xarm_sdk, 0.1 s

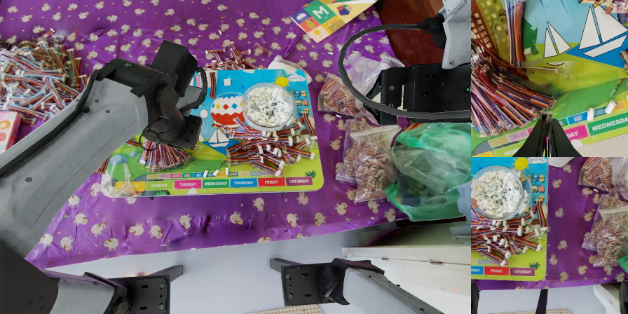R 278 -274 301, 46 2 -89, 1 -100 -1, 98. L 322 83 95, 13 -6 -99, -33 -95 1, 6. Camera 91 -6 612, 33 -5 -94, -6 -100 3
right.set_servo_cartesian([278.2, -274.5, 301.0, -179.2, -27.7, 0.2])
right.set_gripper_position(850)
left.set_servo_cartesian([322.3, 83.1, 95.0, 179.2, -8.3, -18.9])
left.set_gripper_position(49)

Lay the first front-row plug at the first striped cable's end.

right.set_servo_cartesian([278.1, -274.3, 301.1, -179.1, -27.7, 0.2])
left.set_servo_cartesian([381.1, 108.1, 92.5, 179.9, -3.2, -21.9])
left.set_gripper_position(15)
